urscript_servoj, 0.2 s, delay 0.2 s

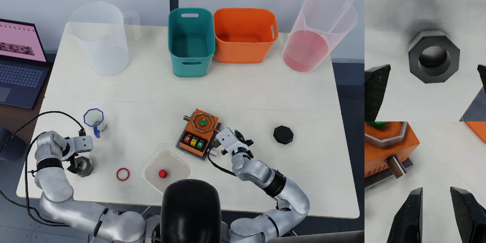R joints -49 -63 30 -35 78 69 -42, 333 -144 122, 82 8 -57, 44 -73 53, 26. L joints -87 91 -108 34 -38 -9 -72, 232 366 85, 0 -15 -99, -93 -35 5, 81. Camera -16 21 990, 41 1 -91, 5 -100 1
servoj([-0.8516, -1.0942, 0.5206, -0.6094, 1.3646, 1.2112, -0.7401]) # right
rq_move(175) # right
servoj([-1.5194, 1.5898, -1.8812, 0.6000, -0.6555, -0.1591, -1.2551]) # left
rq_move(4) # left

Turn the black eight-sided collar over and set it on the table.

rq_move(173) # right
servoj([-1.4363, 1.6257, -1.8963, 0.5997, -0.7159, -0.2225, -1.1629]) # left
rq_move(0) # left
